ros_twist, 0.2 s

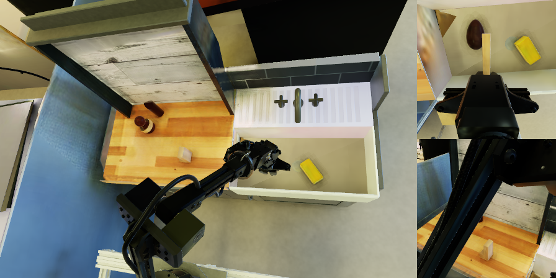R 294 -165 112, 1 0 -100, -3 -100 0, 10. Camera 161 -243 792, 27 33 -91, 14 -94 -30

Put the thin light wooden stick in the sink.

twist: {linear: {x: 0.006, y: -0.083, z: -0.108}, angular: {x: 0.00, y: -0.01, z: 0.00}}
gripper: {position: 0.000}
